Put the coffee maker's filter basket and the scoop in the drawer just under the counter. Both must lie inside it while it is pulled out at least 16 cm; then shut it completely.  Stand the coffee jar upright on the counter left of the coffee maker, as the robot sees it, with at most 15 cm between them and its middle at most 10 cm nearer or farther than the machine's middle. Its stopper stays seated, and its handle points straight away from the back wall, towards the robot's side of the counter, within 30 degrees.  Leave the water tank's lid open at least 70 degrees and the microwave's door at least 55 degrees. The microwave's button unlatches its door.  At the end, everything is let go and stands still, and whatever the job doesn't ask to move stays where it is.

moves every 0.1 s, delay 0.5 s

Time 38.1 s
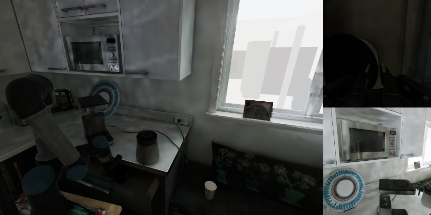C521 R418693451508598519463520410018

hold
hold
hold
hold
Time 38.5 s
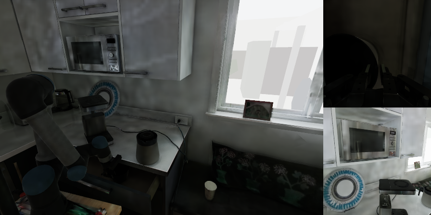C521 R418693451508598519463520409018

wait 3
R500484497
R499469494
R497453487501500501500
R496441481502499502500
R495452460505498507494
R495466441507496513494
R495485424510495518488
R496499413512494522488
R495511413514494522487
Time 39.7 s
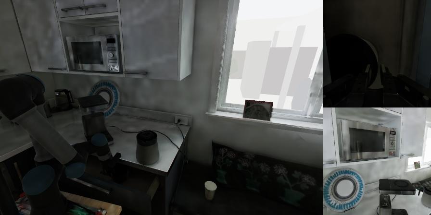C521 R418687449507598519463520409018

R493520415515495522488
R490531438514496516492
R486540459513497511494
R486543482511498505500
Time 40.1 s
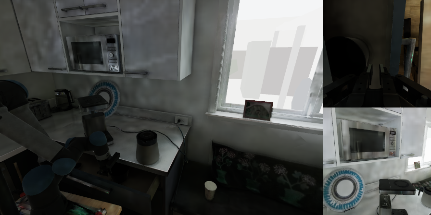C521 R417678434495597524463520409012

R486544498510499501500
R490534508508499499500
R495523514507500498500
R503514524508500497499
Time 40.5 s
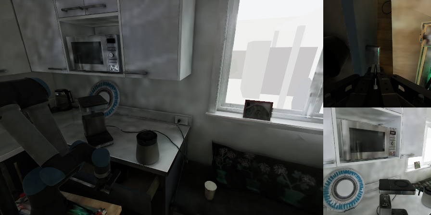C521 R415683415478592534463524410001

R509508532510500497499
R514505542513500495499
R518504549515500495499
R520503554516500494499
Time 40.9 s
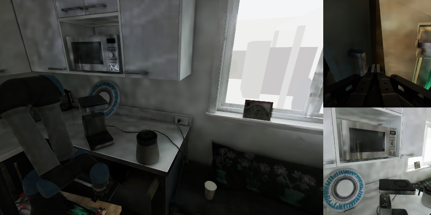C521 R413693414477588540464531412001

R522503557517500494499
R522503558517500493499
R522502558517500493499
R522502557516500493499
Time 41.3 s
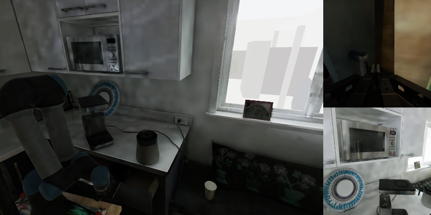C521 R415695422480585548465539415001

R522502556516500494499
R522502556515500494499
R522502555515500494499
R519501548512500495499
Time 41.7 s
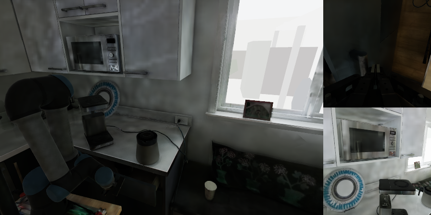C521 R421695436484579559468553421001

R516501540510500496499
R510500527507500498499
R506500517504500499499
R503500509
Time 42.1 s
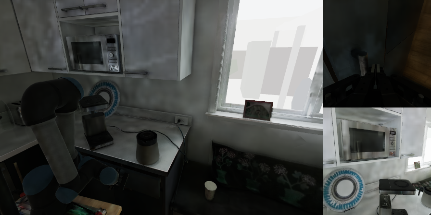C521 R426696449488572569471564429001

R502500505
R501500503
hold
hold
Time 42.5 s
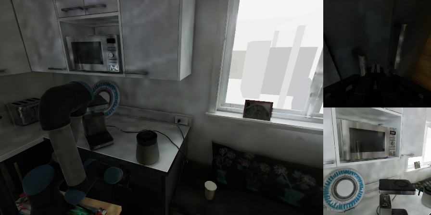C521 R430696458490566574473570434001

hold
hold
hold
R500500500
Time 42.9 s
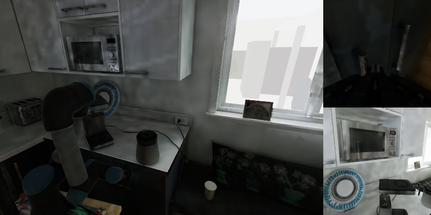C521 R430696459490566575473570434001

R500500501
hold
R501500502
R501500503
R501500503
R501500503
R501500503
R501500503
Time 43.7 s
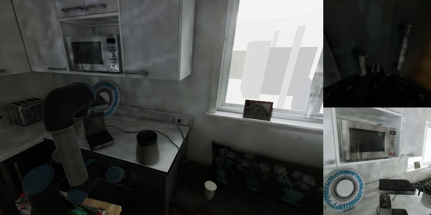C521 R430696459490566575473570434001

R501500503
R500500500
hold
R500500499
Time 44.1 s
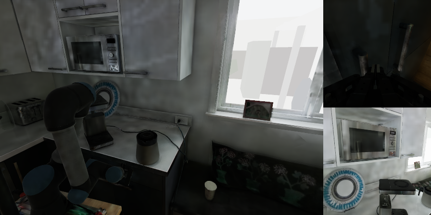C521 R431696460490566575473570434001

hold
R499491484
R497483469
R499463459
R500445453
R503424457
R506408462
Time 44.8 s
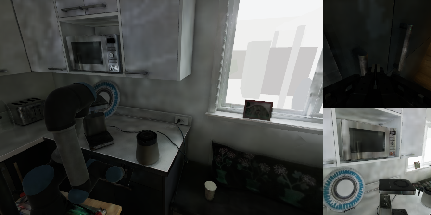C521 R431696460490566575473570434001

R511397469496503501499
R516391474493506502499
R523390480485514504514
R529392484478521506505
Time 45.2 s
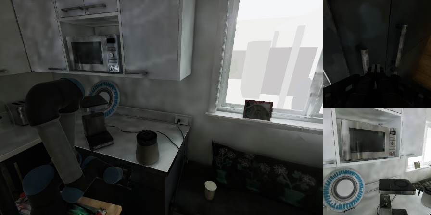C521 R431689452490566575473570434001

R534402490471527508509
R536411494467532509509
R538421498464534510504
R540428500463536510507
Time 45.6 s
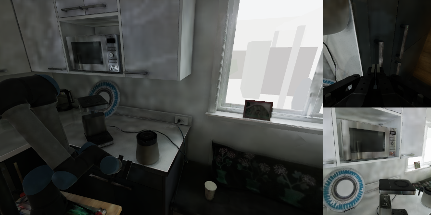C521 R434666443491567573471569433001

R543434503463537510510
R545439506463538510509
R551445511465539512509
R556450516467540513507
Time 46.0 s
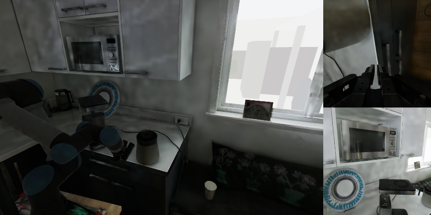C521 R443640440499584555450547428009

R564460526471542516506
R572468534475543518505
R579480544481544519500
R583490550486544520500
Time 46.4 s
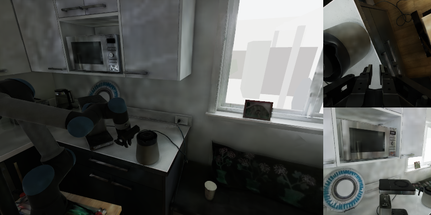C521 R453625441502597526425519437018

R582501553490542519500
R579510553493540518500
R556525541495530514500
R533536529497521509500
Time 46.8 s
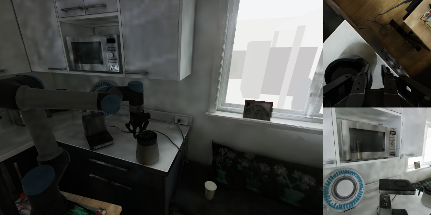C521 R469615448493600504406495465023

R516532517498512506500
R506524508499506503500
R502514503499503501500
R501508501
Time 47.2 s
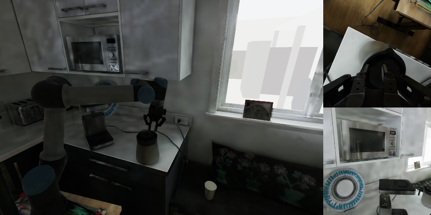C521 R489615460479598502402479500024

R500505500
R500503499
R500502499
hold
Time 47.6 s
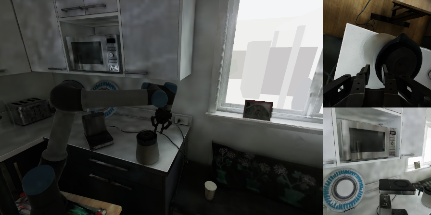C521 R493622465475597503404474510024

hold
hold
hold
hold
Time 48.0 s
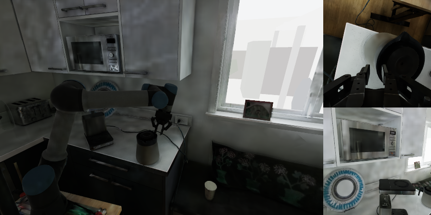C521 R493623465475597503404475510024

R498507502
R496514504
R496517504
R496517504
R496515503
R497512502
R499510502
R500509501
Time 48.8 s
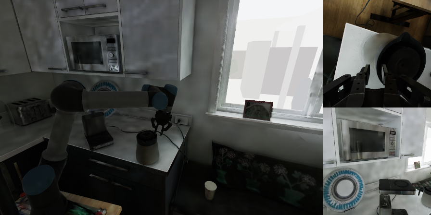C521 R492625465474597502404474510024

R501507501501499500494
R501506501501499500494
R498503501501499500476
R496501501501500500476
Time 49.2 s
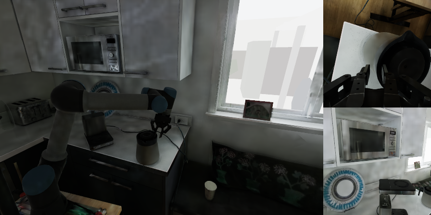C521 R492629465474597502404474510024

R496500501500500500481
R496498501500500500482
R497493501500500500491
R498488501500500500491
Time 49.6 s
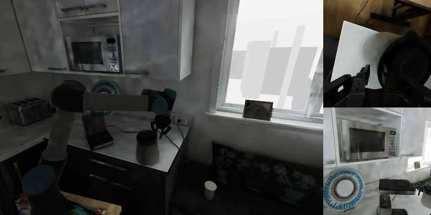C521 R492631466474597502404474510019

R498483501500500500491
R499478501
R500480501
R500484501
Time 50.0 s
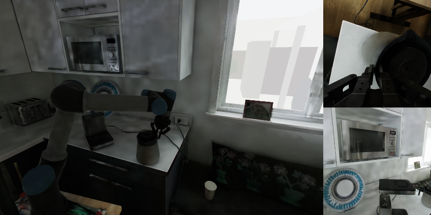C521 R491631466474597502404474510010

R501487500
R501490500
R501491500
R500492501
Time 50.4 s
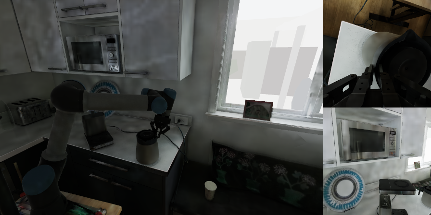C521 R490629466473596502404473510010

R500493501
R500494500
R500496500
hold
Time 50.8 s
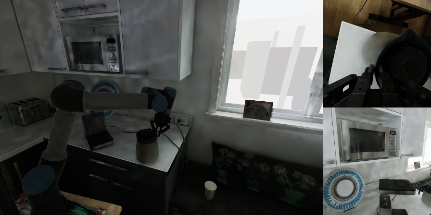C521 R490628466473596502404473510010

hold
hold
R500502500
R500502500
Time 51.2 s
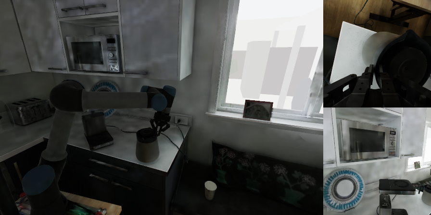C521 R491626466474597502404474510010

R488491497500495500491
R476479493501489500491
R449472491500483500491
R425468491500479500491
R405468492500476500491
R392468492500474501491
R385469493500473501491
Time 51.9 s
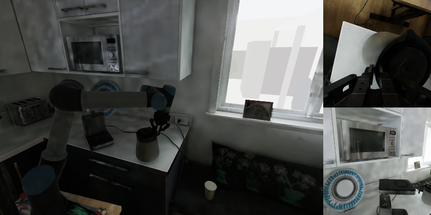C521 R489624465474597502404474508010

R382470492500473501491
R380470492500473500491
R380470492500472500491
R380470494499471500491
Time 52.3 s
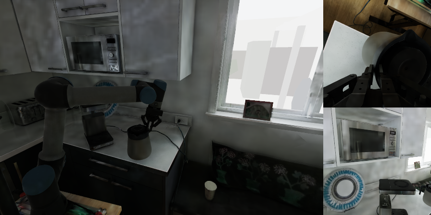C521 R471616464475597498404475491010

R380470496499469500491
R381469500499466500491
R381468503499463500491
R383467509499459500491
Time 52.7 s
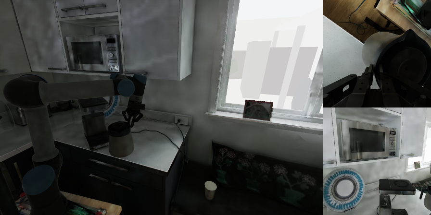C521 R443608463476597493408474469010

R384466513500456500491
R385466518500452500491
R386465522500450500491
R386468527500448500491
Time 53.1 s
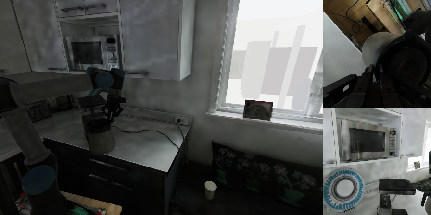C521 R414600463479597486420475446010

R386472531499447500491
R387481536499447500491
R387488541499447500491
R389499547499448500491
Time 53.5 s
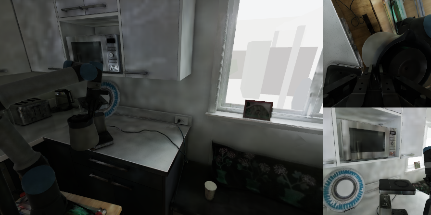C521 R386591467485597479445475421010

R390507551500448499491
R392515556500449499491
R394521559500450499491
R399527563500452499491
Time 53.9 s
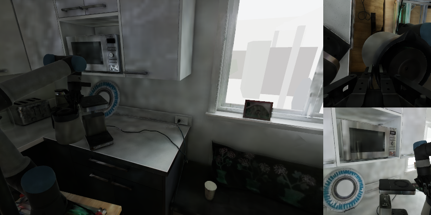C521 R359585475495597475484475405010

R404531567500454499491
R414536573500457500491
R423540577500460500491
R436544582500465500491
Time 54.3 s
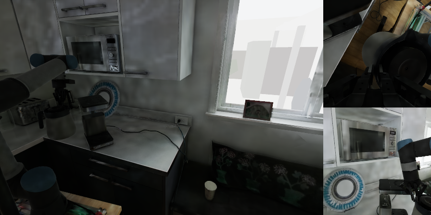C521 R334586488507597476525475407010

R447547585500468499491
R458549587500472499491
R466551588500474499491
R471552588500476499491
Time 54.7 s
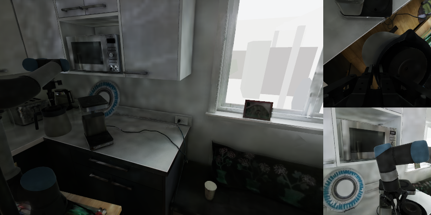C521 R312593504515597480558475422010

R474553589500477499491
R476553585500479499491
R478554582500480499491
R484553562500485499491
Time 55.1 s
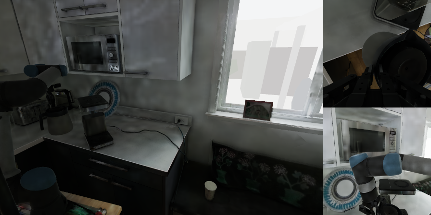C521 R300603525520597485576475440010

R489552544500490500491
R493545527500494500491
R496537515499497500491
R498527508
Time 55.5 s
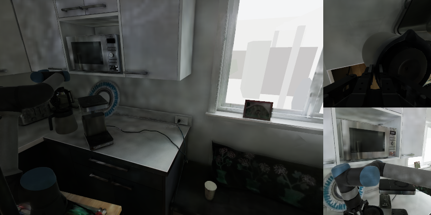C521 R294615545523597489586475455010

R500519504
R500513502
R501509501
R501507501
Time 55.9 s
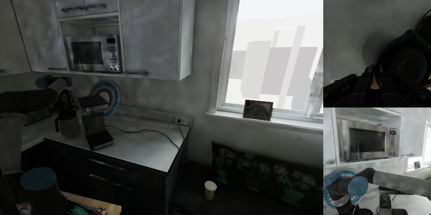C521 R291626556523597491589475462010

R501506500
R501505500
R501504500
R501503500
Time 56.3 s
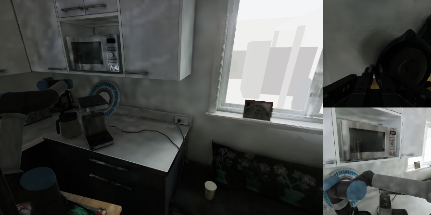C521 R291629556523597491589475463010

R500501500
hold
hold
hold
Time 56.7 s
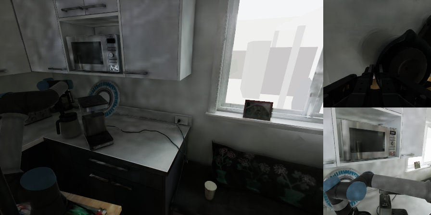C521 R291630556523597490589475463010

hold
R498498501501500500514
R497498501501500500507
R497499502501500500507
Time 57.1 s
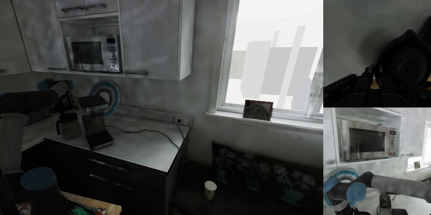C521 R291631556524597490589474463010

R497499501501500500507
R496492502
R495487502
R497470497503499500500
R500455492506499501500
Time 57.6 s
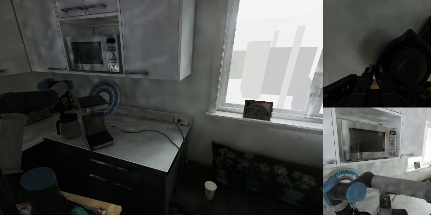C521 R291631556524597490589474463014

R516446476514498502493
R530439461523498503493
R544438448530497504488
R553438439534497505488
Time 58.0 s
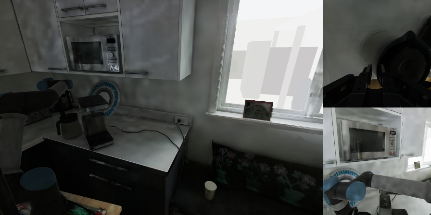C521 R290628557524597491589475463016

R561442434538497502490
R566446433541497500492
R570455436545498494494
R573462439548498489500
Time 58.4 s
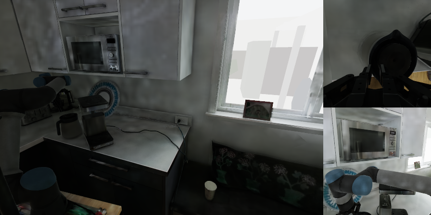C521 R294616551522597504590481461011

R575470444550499485500
R575476447550500482500
R568486462543501483500
R562495477537502485499
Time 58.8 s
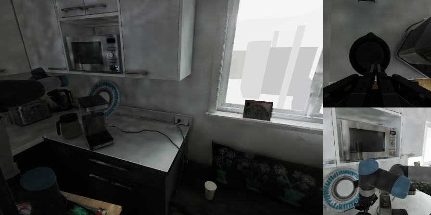C521 R309602537521591535591495460002

R544499487525502490499
R529501493515501493499
R516501496508500496499
R508502498504500498499
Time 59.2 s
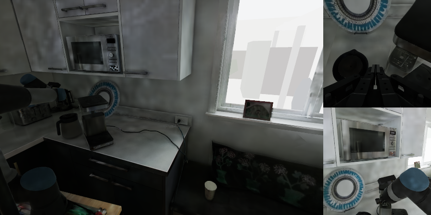C521 R324595526529570565592500460001

R504502499
R501502499
R500502500
hold
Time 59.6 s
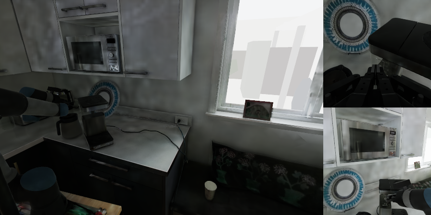C521 R336594522536548580591500459001

hold
hold
hold
hold
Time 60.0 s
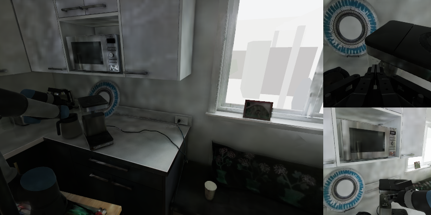C521 R337594521537546581591500459001

hold
hold
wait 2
R507499504
R513499508
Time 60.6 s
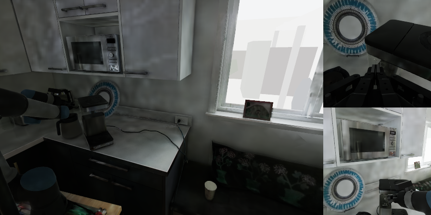C521 R337595521537546581591500459001

R516499511
R518499511
R515499510
R512498508
R509496506
R506494504
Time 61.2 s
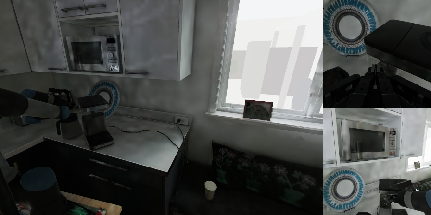C521 R339595522536547581591500459001

R504491503
R503490502
R503488501
R503486501
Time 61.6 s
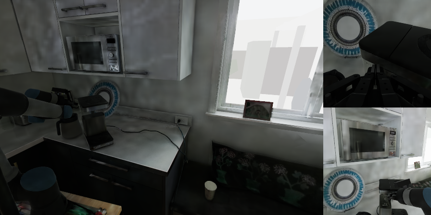C521 R342595525536547581591500459001

R504484502
R504483503
R506479504
R507476505
